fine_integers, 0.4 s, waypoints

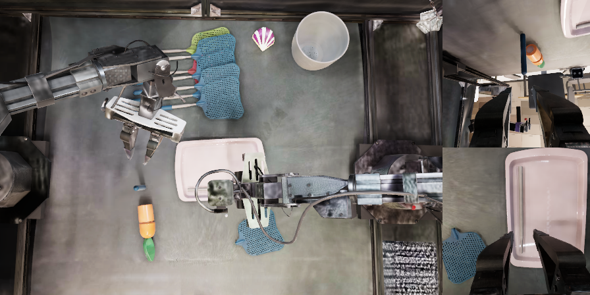R -19 -74 75, -2 35 -94, 100 5 0, 25. L 48 138 139, -68 22 -69, -30 -96 -2, 26. Camera 0 -9 854, 10 -4 -99, 1 -100 4
-1889,-7418,7455,-19762,-20728,-3505,2491,4789,13753,13945,-27462,4050,11629,2559

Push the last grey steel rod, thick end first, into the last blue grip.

-1899,-7424,7473,-19767,-20717,-3508,2566,3945,14049,13921,-28330,2561,11668,2680
